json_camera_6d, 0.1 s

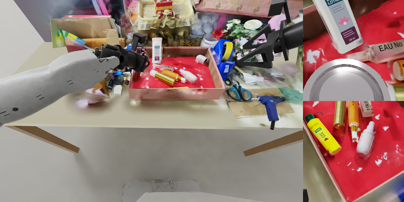R 298 -152 387, -58 10 81, 54 -70 47, 89. L -36 -186 579, 49 -20 85, 80 49 -35, 48. Base. Head 0 55. Camera 459, -1 -57 -82
{"right": {"position": [0.298, -0.152, 0.387], "rotation": [-0.617, -0.704, -0.353, 0.536, -0.704, 0.466], "gripper": 0.089}, "left": {"position": [-0.036, -0.186, 0.579], "rotation": [0.344, -0.849, -0.401, 0.800, 0.488, -0.348], "gripper": 0.048}, "base": [0.000, 0.000, 0.000], "head": [0.000, 0.953]}

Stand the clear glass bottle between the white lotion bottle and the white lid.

{"right": {"position": [0.298, -0.152, 0.387], "rotation": [-0.617, -0.703, -0.353, 0.536, -0.704, 0.466], "gripper": 0.089}, "left": {"position": [-0.036, -0.194, 0.567], "rotation": [0.345, -0.849, -0.400, 0.800, 0.489, -0.347], "gripper": 0.030}, "base": [0.000, 0.000, -0.001], "head": [0.000, 0.953]}
